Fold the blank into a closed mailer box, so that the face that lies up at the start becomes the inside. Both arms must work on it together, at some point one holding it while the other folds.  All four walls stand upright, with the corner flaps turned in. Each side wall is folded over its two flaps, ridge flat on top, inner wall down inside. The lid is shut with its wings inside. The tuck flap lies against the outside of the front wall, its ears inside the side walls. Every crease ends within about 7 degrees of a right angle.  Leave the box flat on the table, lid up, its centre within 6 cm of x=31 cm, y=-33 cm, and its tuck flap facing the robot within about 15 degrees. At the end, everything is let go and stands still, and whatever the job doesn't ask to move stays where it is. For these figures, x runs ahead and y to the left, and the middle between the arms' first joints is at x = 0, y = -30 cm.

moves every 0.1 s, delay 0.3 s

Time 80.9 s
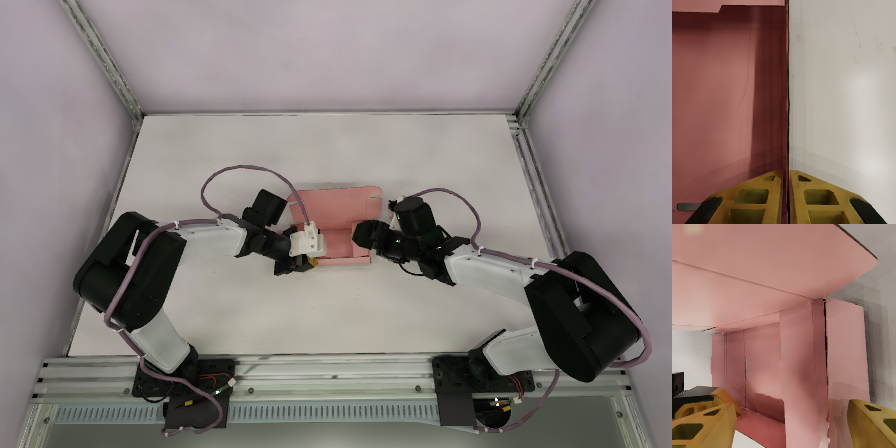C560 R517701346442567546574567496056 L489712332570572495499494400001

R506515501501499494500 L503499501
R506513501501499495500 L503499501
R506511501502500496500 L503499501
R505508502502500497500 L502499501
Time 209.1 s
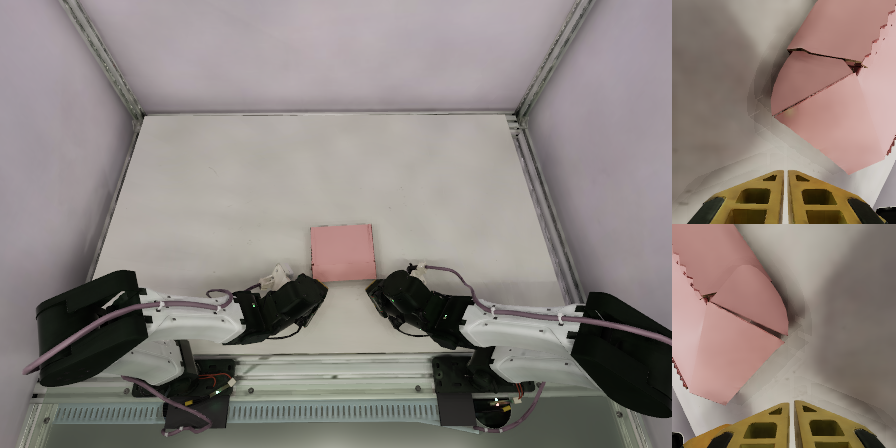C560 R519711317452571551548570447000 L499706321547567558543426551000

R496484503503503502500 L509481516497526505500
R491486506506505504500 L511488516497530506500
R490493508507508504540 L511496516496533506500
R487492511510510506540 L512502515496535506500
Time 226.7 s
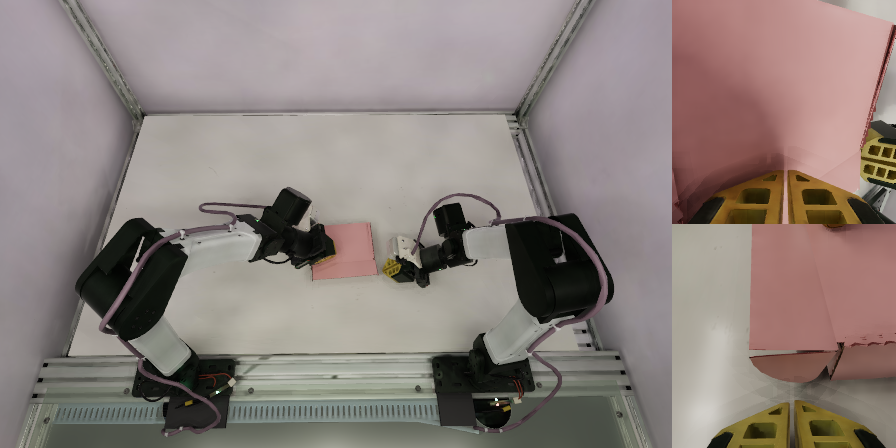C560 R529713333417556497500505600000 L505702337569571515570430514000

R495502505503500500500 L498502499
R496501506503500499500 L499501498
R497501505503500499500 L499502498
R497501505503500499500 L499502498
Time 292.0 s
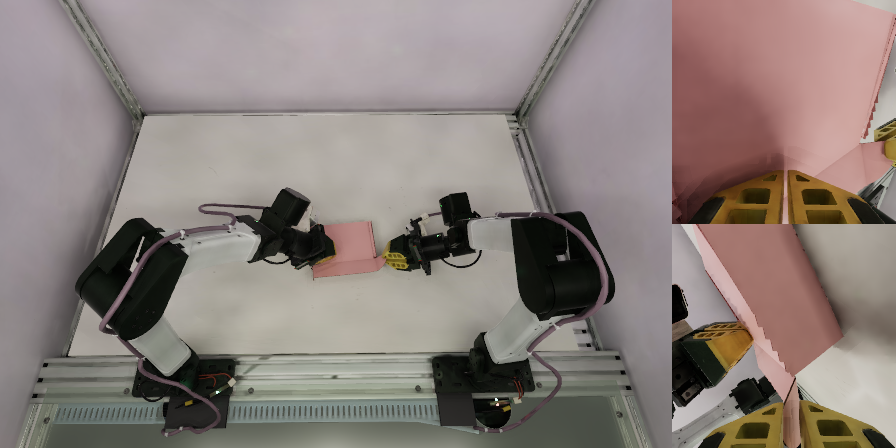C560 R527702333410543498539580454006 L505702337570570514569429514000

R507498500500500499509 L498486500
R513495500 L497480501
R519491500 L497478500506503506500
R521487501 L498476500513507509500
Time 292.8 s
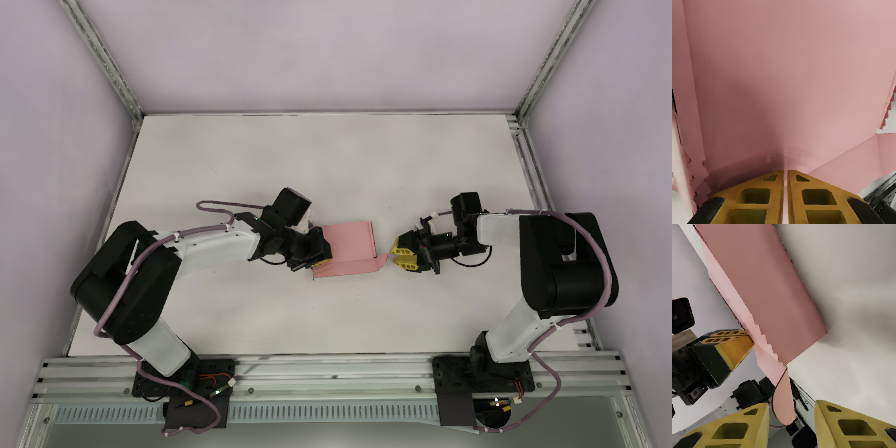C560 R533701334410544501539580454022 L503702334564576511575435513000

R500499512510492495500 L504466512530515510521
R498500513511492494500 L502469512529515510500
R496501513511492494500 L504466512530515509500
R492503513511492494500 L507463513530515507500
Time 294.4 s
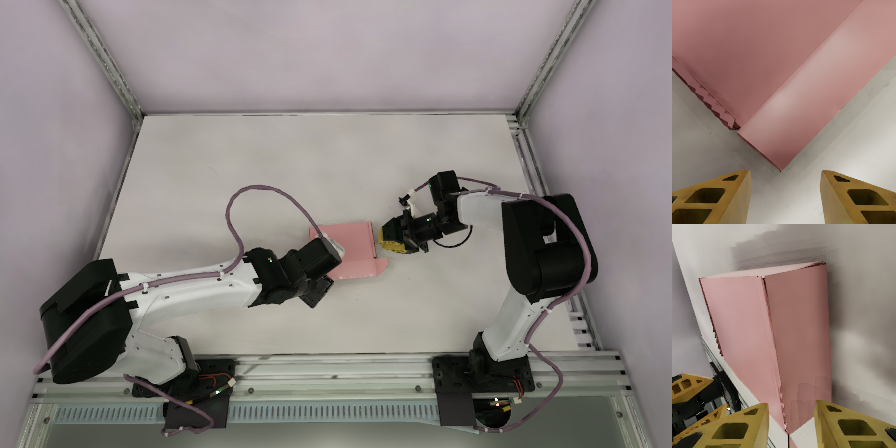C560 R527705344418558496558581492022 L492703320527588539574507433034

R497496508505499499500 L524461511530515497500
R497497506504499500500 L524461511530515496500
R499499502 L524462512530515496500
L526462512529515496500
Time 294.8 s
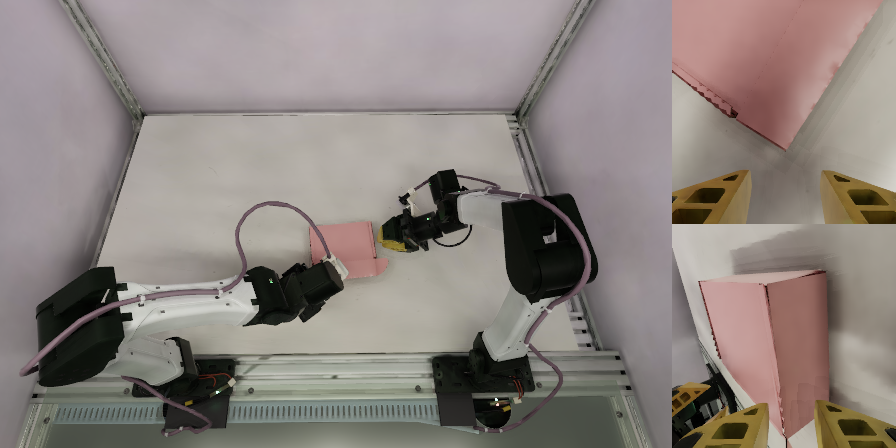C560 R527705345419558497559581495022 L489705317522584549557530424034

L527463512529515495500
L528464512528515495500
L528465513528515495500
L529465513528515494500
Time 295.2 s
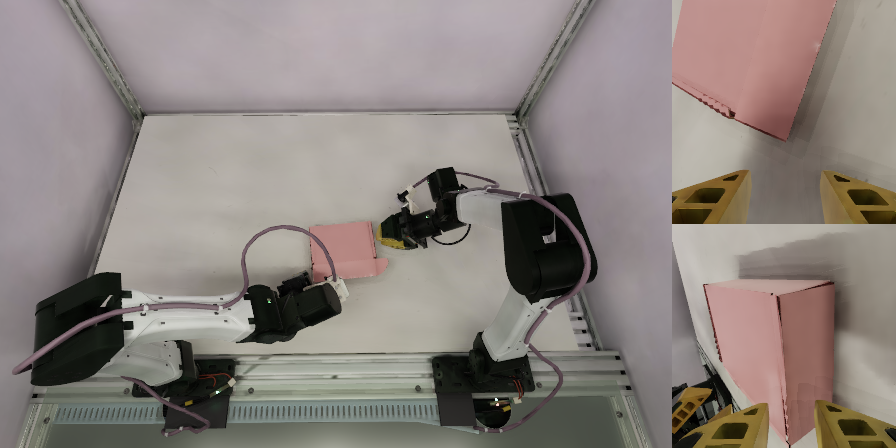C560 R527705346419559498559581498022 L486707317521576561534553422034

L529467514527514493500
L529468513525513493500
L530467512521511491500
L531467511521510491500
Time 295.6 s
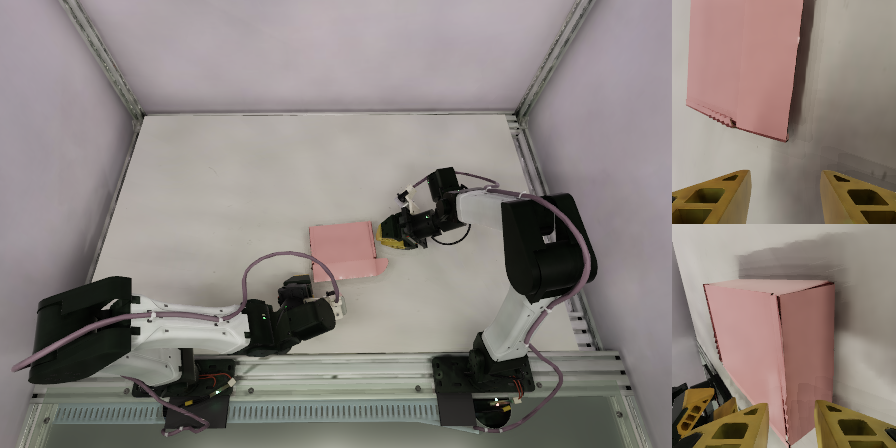C560 R527705346419559498559581498022 L484709319525567570513569429034

L530468511521511491500
L529469510520510491500
L528466510516507488500
L530461509512503484500
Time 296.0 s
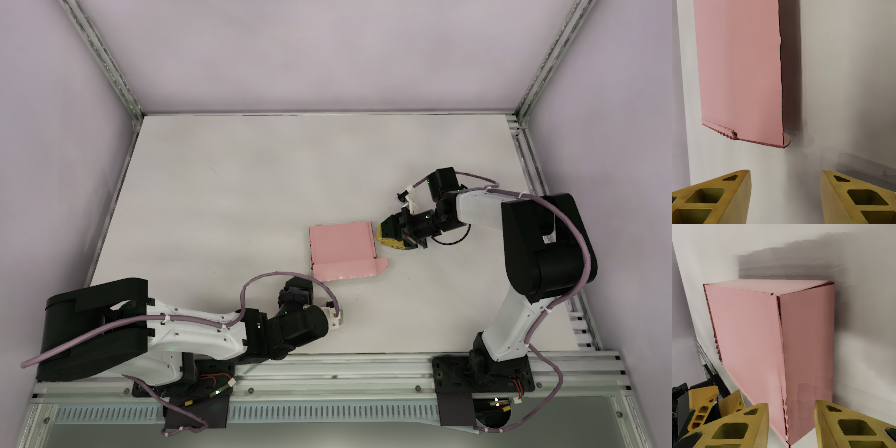C560 R527705346419559498559581498022 L484710320528561574499577437034

L529460509509501482500
L527463508508500482500
L526464507507500482500
L525465507507499482500
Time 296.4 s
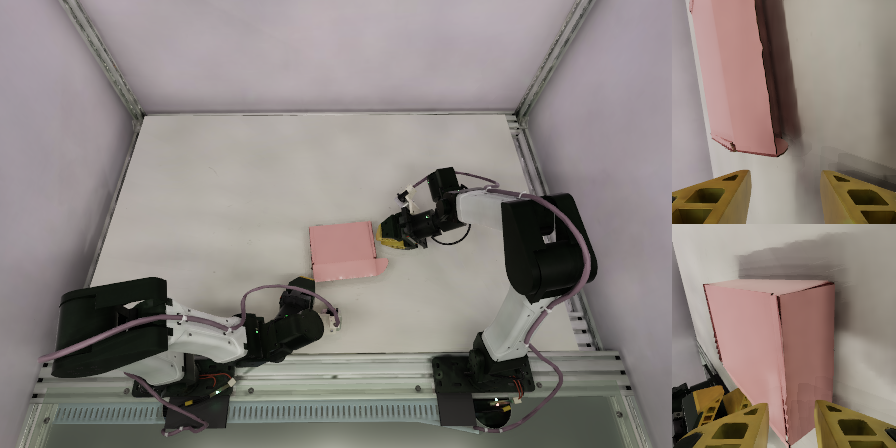C560 R527705346419559498559581498022 L484711322531557577489582444034

L523468506506499483500
L521471505505500485500
L518475504504500487500
L514480503502500489500
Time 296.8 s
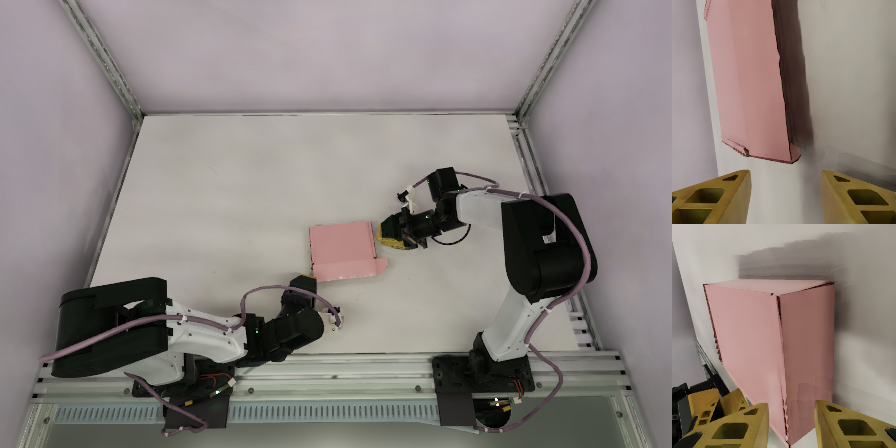C560 R527705346419559498559581498022 L486708323533553578492584447034

L509486502501500493500
L505493501500500496500
L502498500
hold
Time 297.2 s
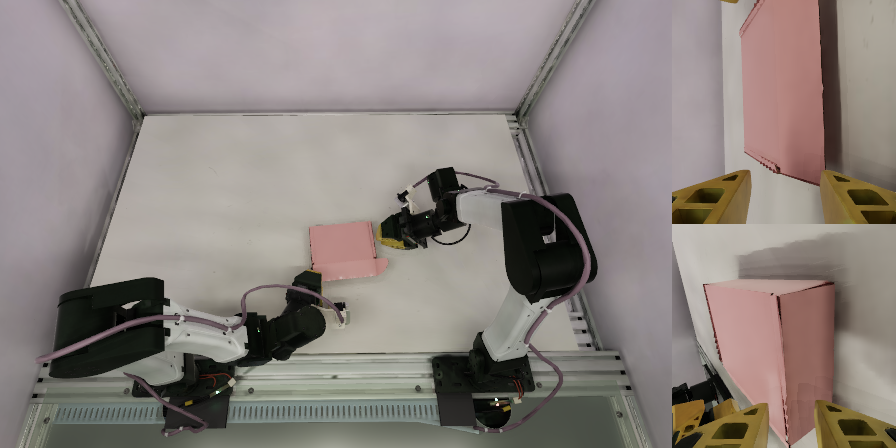C560 R527705346419559498559581498022 L491703324538547580501586449034

L499502499
L499502499
L499502499
L499502499
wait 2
L499502499
L499502499
L499502500
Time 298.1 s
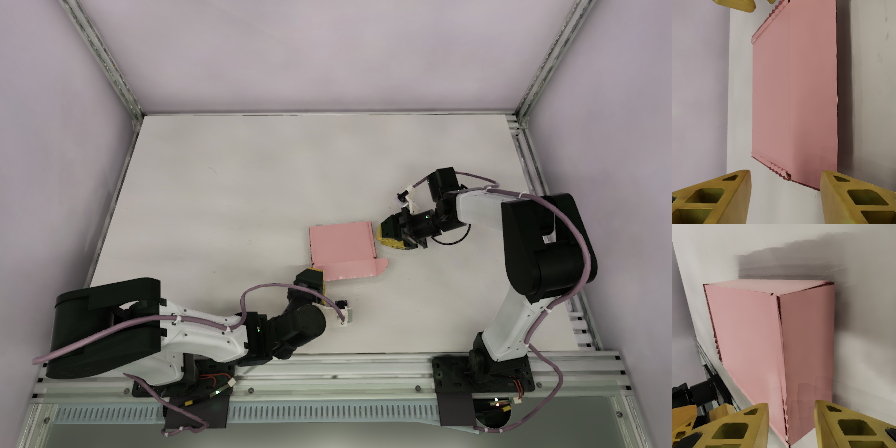C560 R527705346419559498559581498022 L492702324538546580502586450034

L499502500
L499502500
hold
hold
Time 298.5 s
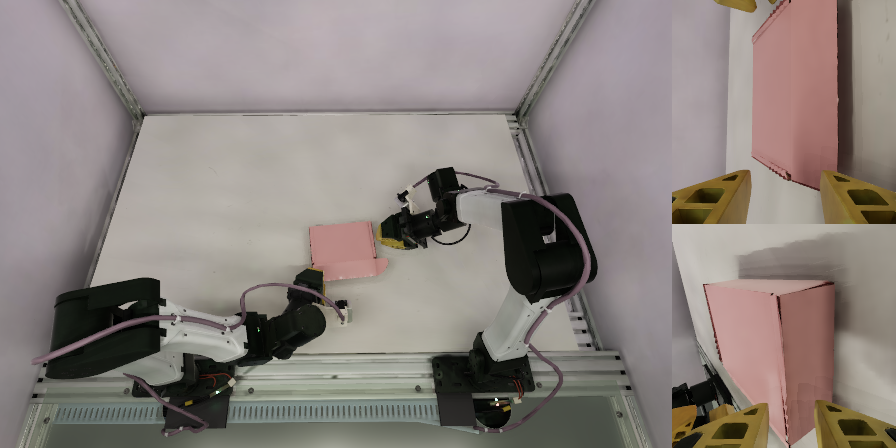C560 R527705346419559498559581498022 L492702324538546580503586449034

hold
L501505497500499500500
L502509494500498500500
L503516495
L502521499501497501500
L502518508502497500500
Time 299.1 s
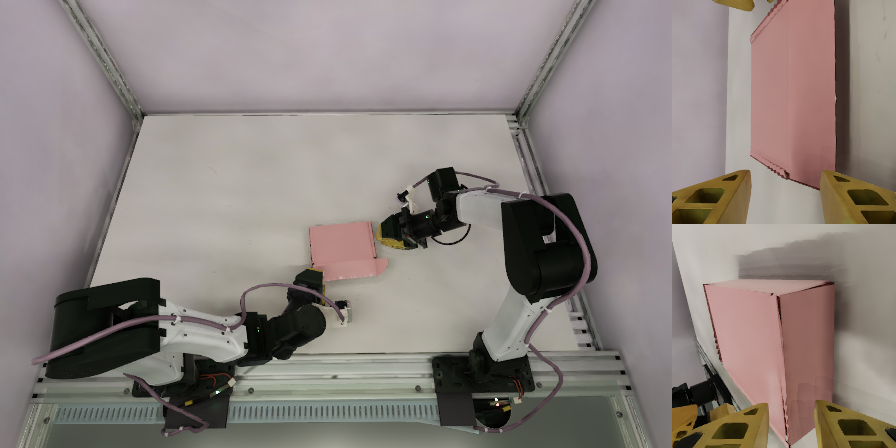C560 R527705346419559498559581498022 L492702323539546580503586449034

L504511513502497497500
L505503518502497496500
L506500520502498497500
L507499516
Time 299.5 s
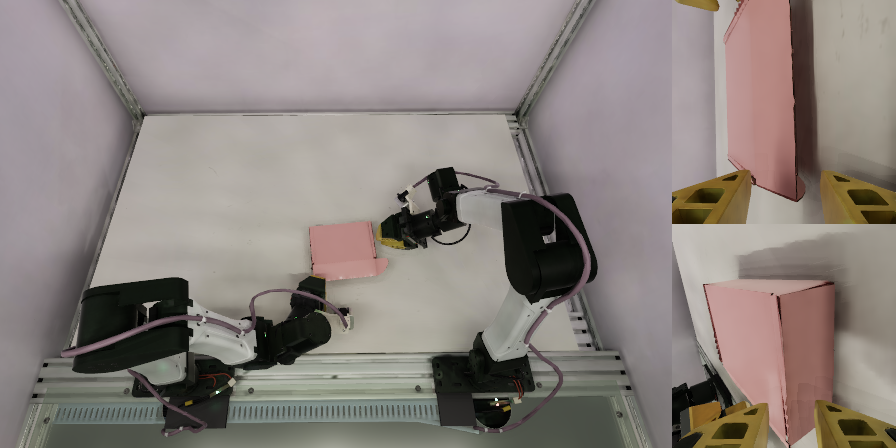C560 R527705346419559498559581498022 L493709322537548579500585448034

L508499513
L507500511
L505500510
L505498509501501501490
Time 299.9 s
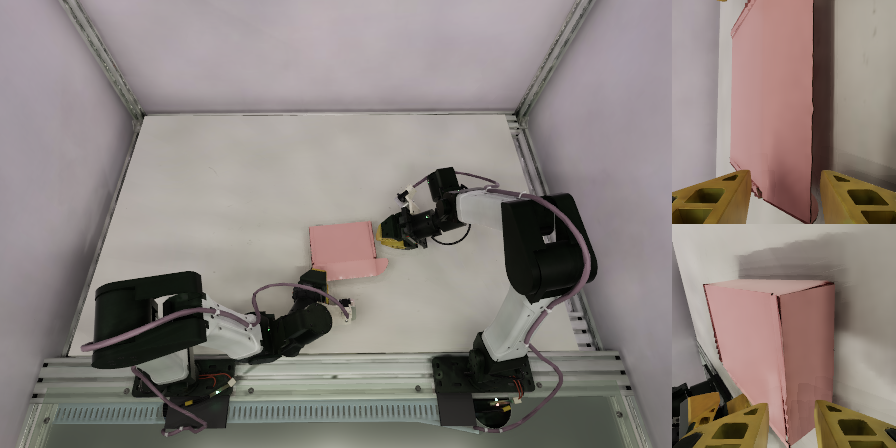C560 R527705346419559498559581498022 L493708327536547581504586449034

L505496508501502501490
L504497508501501501482
L503498507501501501488
L502499506501501501482
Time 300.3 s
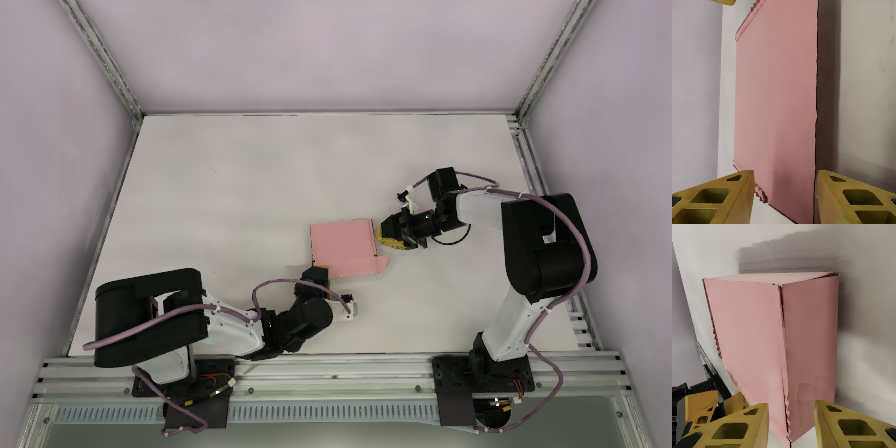C560 R527705346419559498559581498022 L495707329537546581504586449025

L502499505501501501487
L501499505
L501500504
L501500504
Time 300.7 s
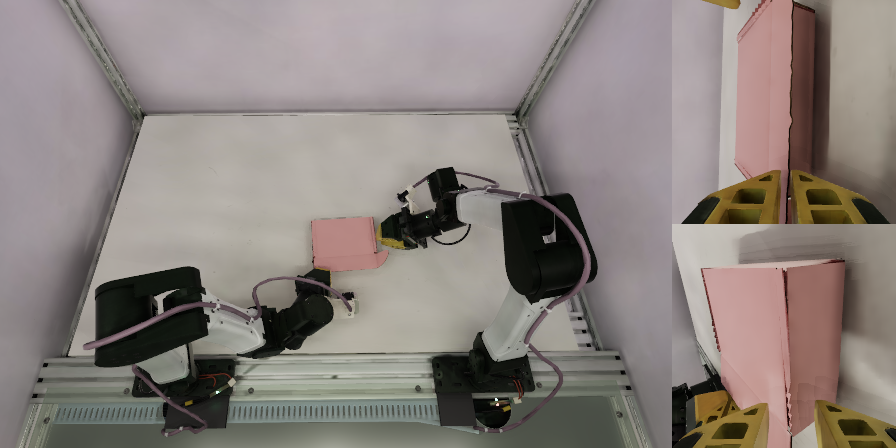C560 R527705346419559498559581498022 L495707330537546581504586449001

L501500504
L502500502
L502499501
L502500500
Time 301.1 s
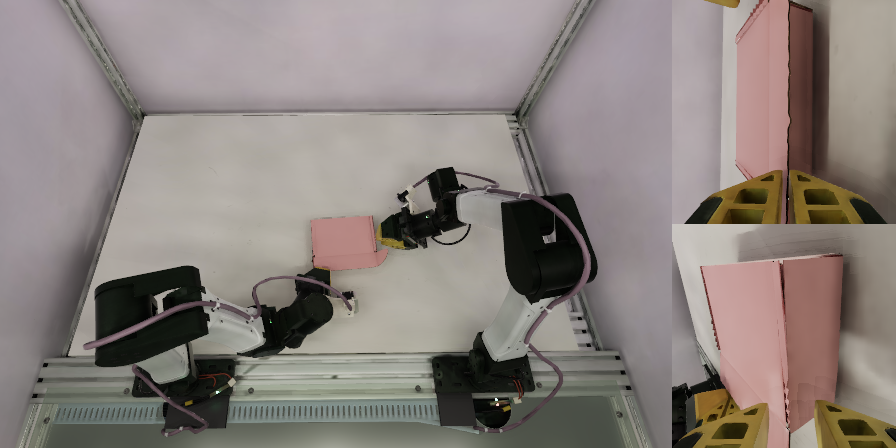C560 R527705346419559498559581498022 L495707330537546581503586449001

hold
hold
hold
hold
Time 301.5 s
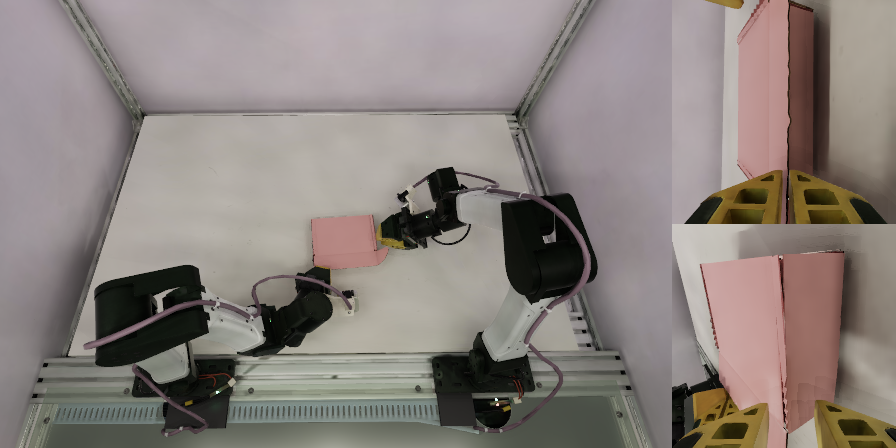C560 R527705346419559498559581498022 L495707331537546581503586450001

hold
R499501503500501500500
R499502506500503500500
R499503509
R499506510
R499508507
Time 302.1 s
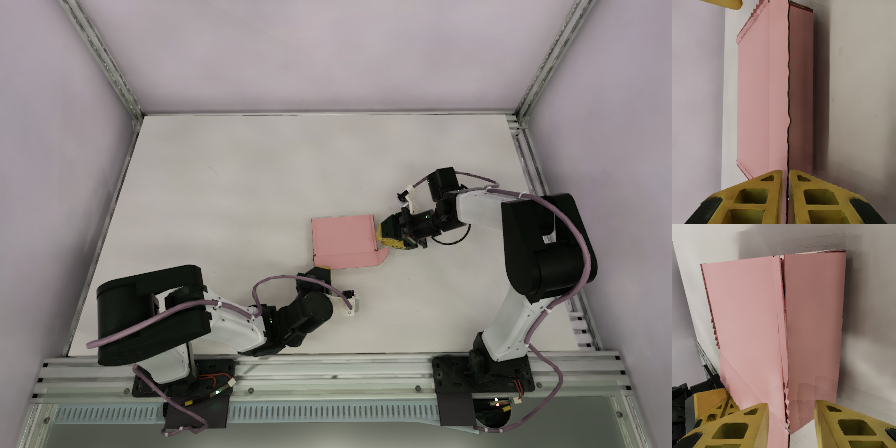C560 R527705347419558499558581498022 L495707331537546581503586450001

R499509505
R500510504 L500500500500500500530
R500510503 L500500500500500500530
R501510502 L500500500500500500519
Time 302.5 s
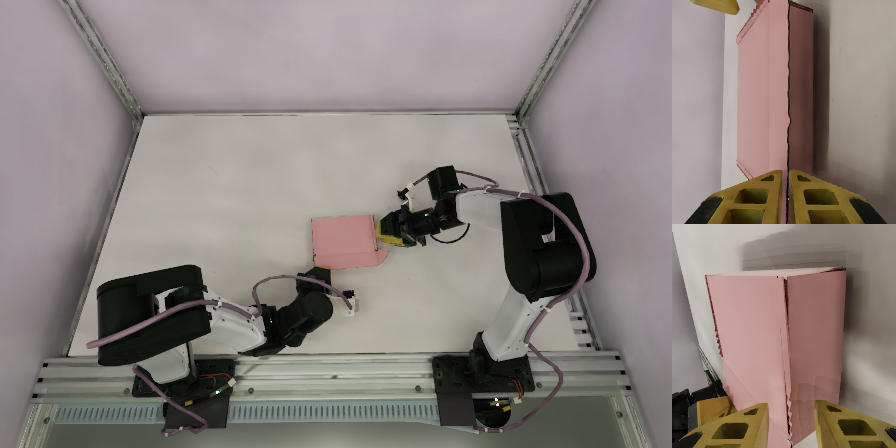C560 R526705348419558501558581498022 L495707331537546581503586450001

R501511502
R501511501 L500502500
R502512500 L500504500
R502512500 L500503500
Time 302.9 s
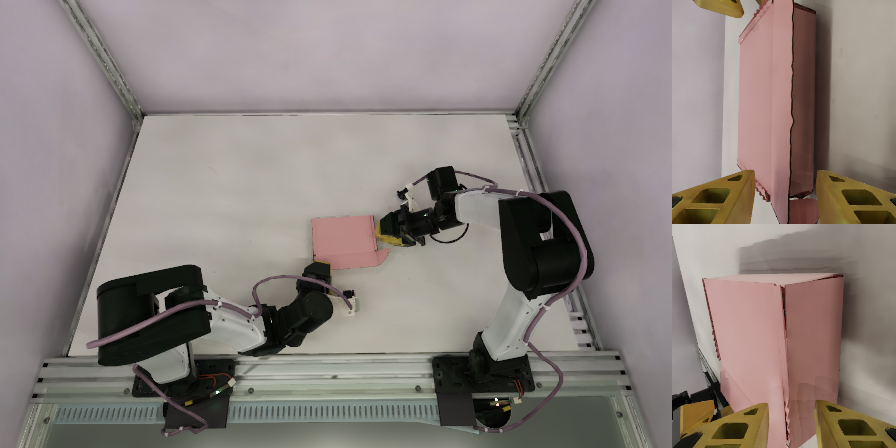C560 R526706349418558501558582498022 L495707331537546581503586450029

R502512499
R502511499 L500499503
R502510499 L500500506
R502509498 L500500508
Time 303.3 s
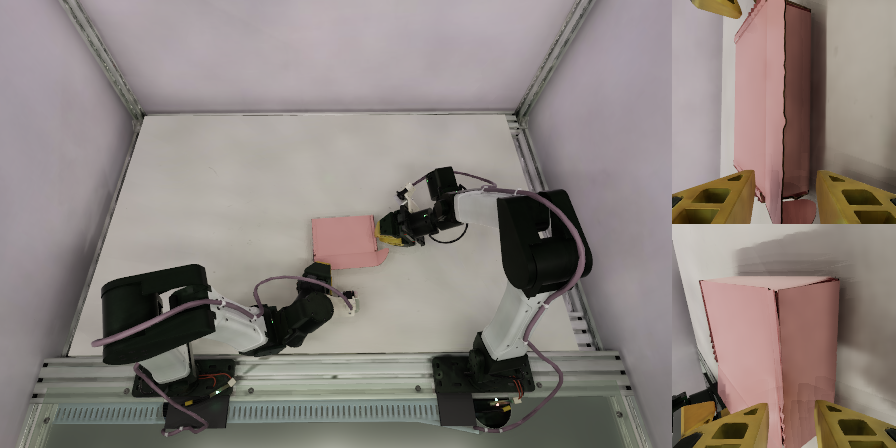C560 R526707349418558501558582498022 L495708331537546581503586450029

R502509498 L500500510
R502509499 L500500510
R502508499 L501500510
R502505499 L501500510
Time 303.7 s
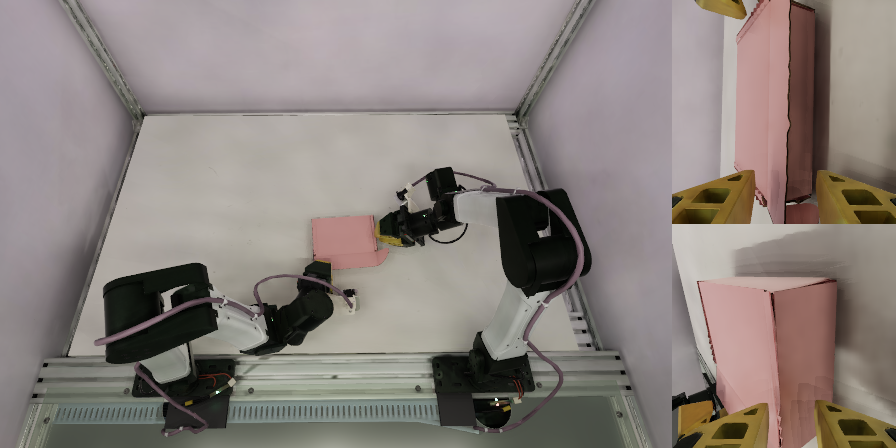C560 R526707349419558501558581498022 L495708332537546581503586450029

R502505499 L501500510
R502505499 L501499507500501501487
R502505499 L501499504500501501487
R502505499 L500499502499501501476
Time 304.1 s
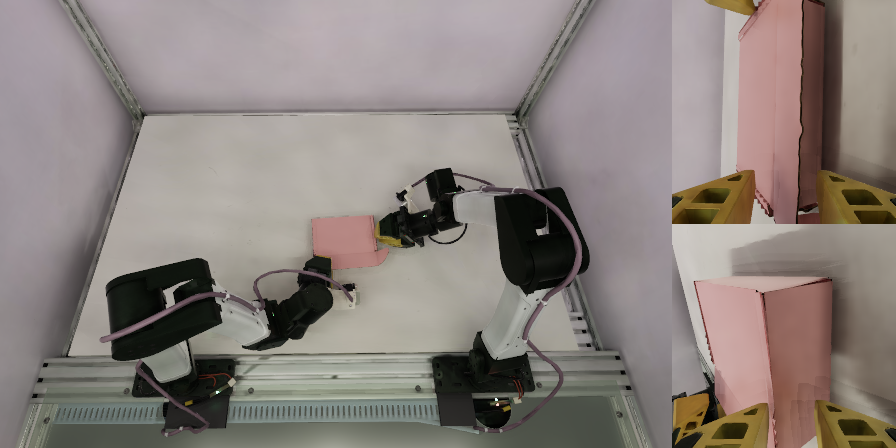C560 R526708349418557500557582497022 L496708335537546581504586450029

R502504499 L499499501499500501483
R502504499 L498499501
R502504498 L498500501
R502504498 L498500500
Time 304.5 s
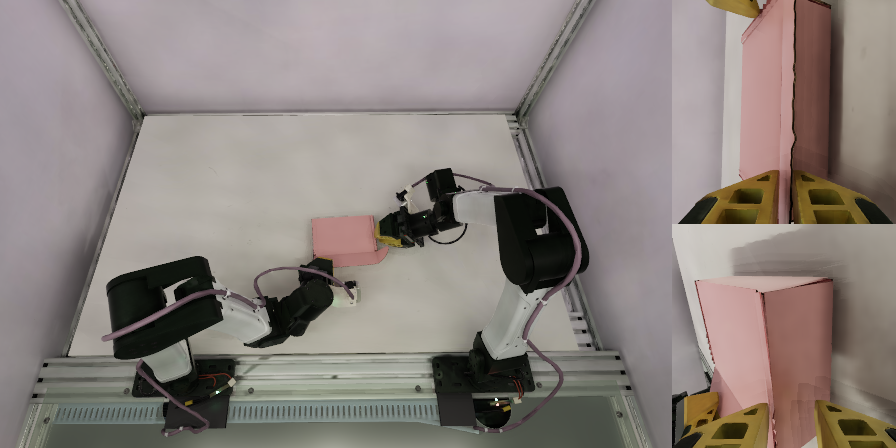C560 R526708350418557500557582498022 L496707336537545581503587450001

R502504498 L498500500
R502504498 L498501500
R502504498 L498501500
R502503498 L497501500
R502503498 L497500500
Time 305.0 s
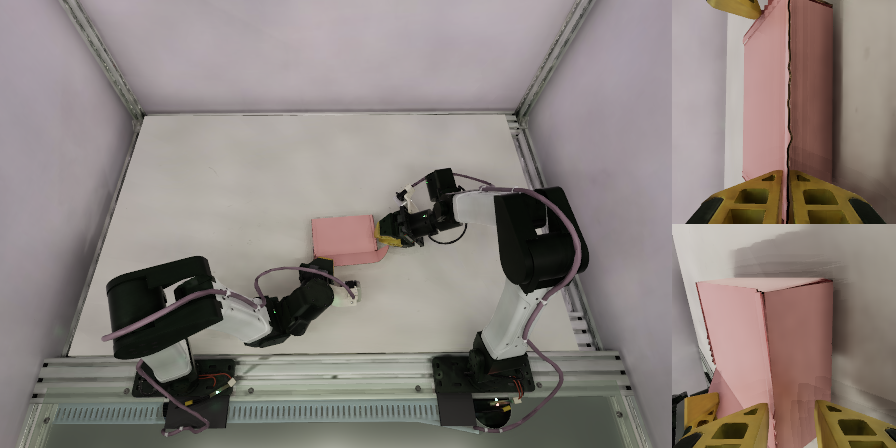C560 R526708350418557500557582498022 L496707336537545581503587450001

R501503498 L497501500
R501503499 L498501500
R501503499 L498501500
R501503499 L498501500
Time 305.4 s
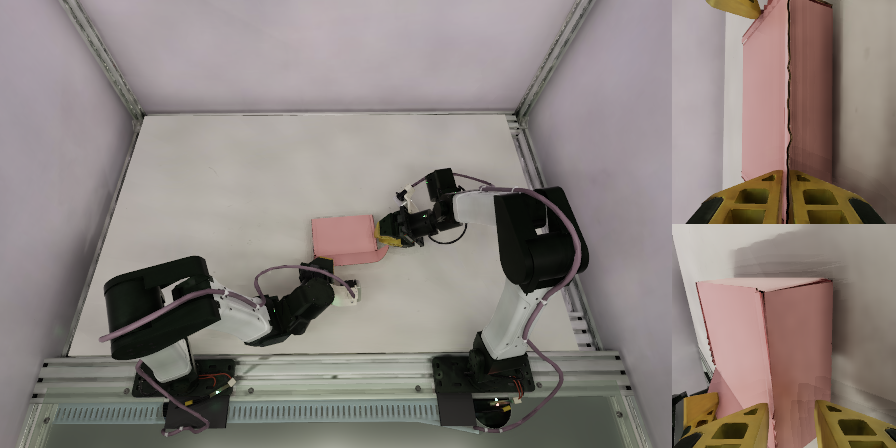C560 R526708350418557500557582498022 L496707336537546581503586449001

R501503499 L498501500
R501503499 L498501500
R501503499 L498501500
R501503499 L498501500
R501503499 L498501500
R501503499 L498501500
R501503499 L498501500
R501503499 L498501499
R501503499 L498501500
R501503499 L498501499
R501503499 L498501499
R501503499 L498501499
R501503499 L498501500
R501503499 L498501500
R501503499 L498501500
R501503499 L498501500
R501503499 L498501500
R501503499 L499499500499500500500
R501503499 L498497500497500500500
R501503499 L499494501495500499500
R502503499 L499492501494500499500
R502503499 L501493501495500499500
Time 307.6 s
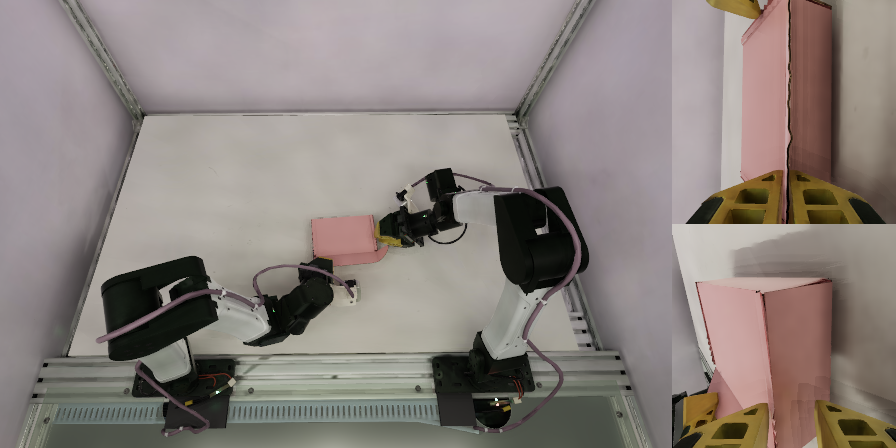C560 R526708350418557500557582498022 L496707336538547580503585448001

R501503499 L504492502494500499500
R501503499 L506490503494500499500
R501502499 L508487504494501499500
R500501499 L509484505494501499500
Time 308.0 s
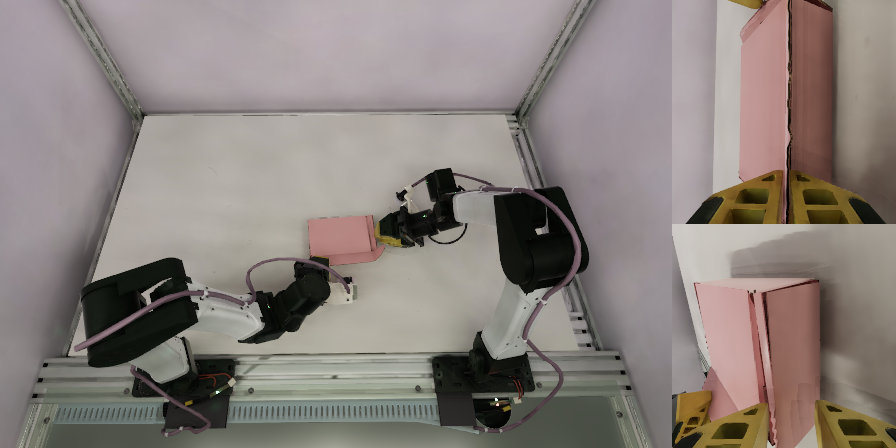C560 R526708350418557501557582498022 L494706335537552577504582443001

R500501498 L510483505494501498500
R499501498 L511482505494502498500
R499500498 L511483505495502498500
R499500498 L511483505495502498500
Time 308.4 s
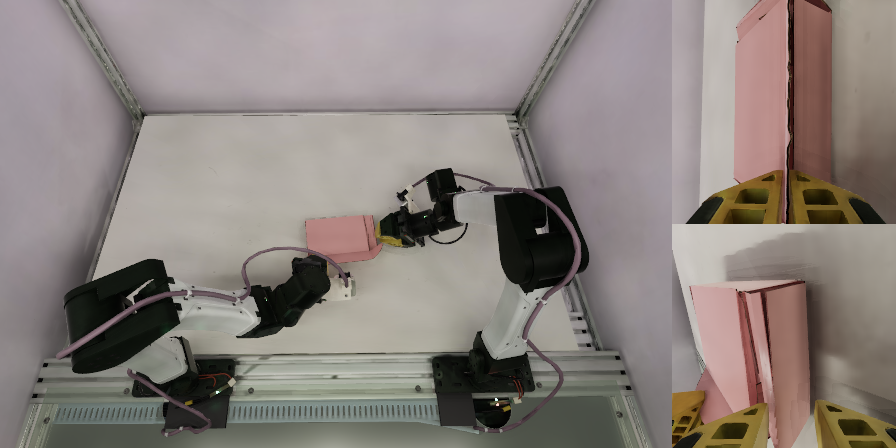C560 R527709350418558501558582498022 L493704335536557573505577437001

R499500498 L511482505495502498500
R499500498 L511480506495502498500
R499499498 L511478507495503497500
R499499498 L511480506497502498500
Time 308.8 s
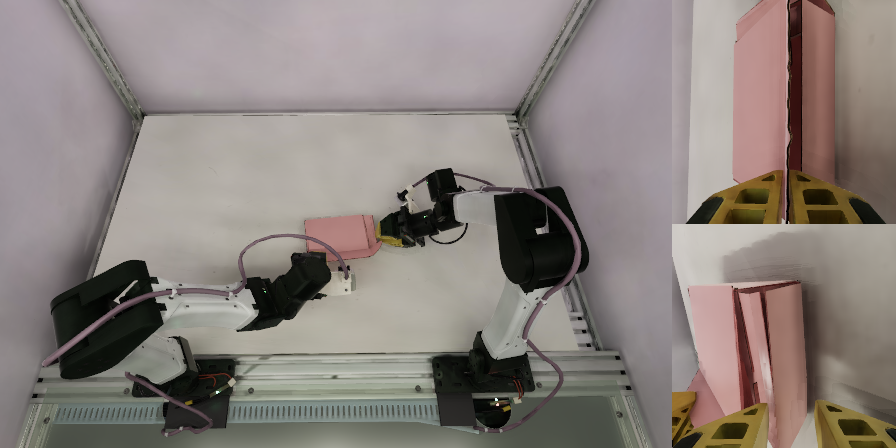C560 R527709350419558501558581498022 L493703335536562570506573432001

L512482505500502497500
L512484505501502498500
L512485505502502498500
L512484505502502498500
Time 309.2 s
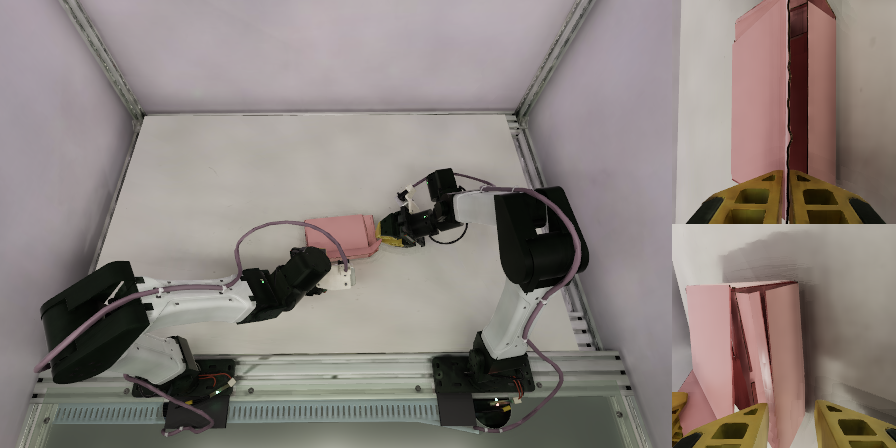C560 R527709350419558501558581497022 L493701335536566566506569427001

L513483506503502497500
L513483506503502496500
L512485506504502496500
R499498500 L512486506504502495500
